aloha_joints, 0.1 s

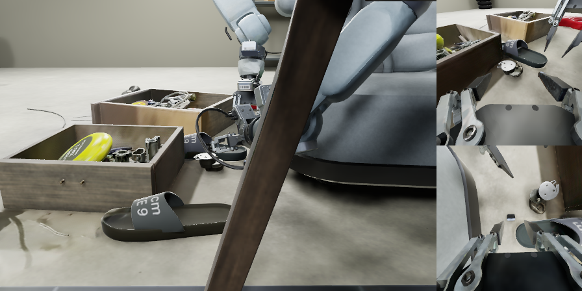R joints -2 72 -106 109 73 -28 34, 135 49 96, 3 34 -94, 100 -9 0, 45. L joints 101 -59 -25 -79 -7 -35 39, 183 177 90, 52 -74 -43, -82 -57 0, 95. Camera 95 1050 373, 12 -95 -30, -99 -12 0
[1.771, -1.038, -0.441, -1.373, -0.115, -0.606, 0.680, 0.94, -0.038, 1.264, -1.848, 1.898, 1.280, -0.481, 0.591, 0.44]

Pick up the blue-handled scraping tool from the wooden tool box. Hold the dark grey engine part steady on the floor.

done
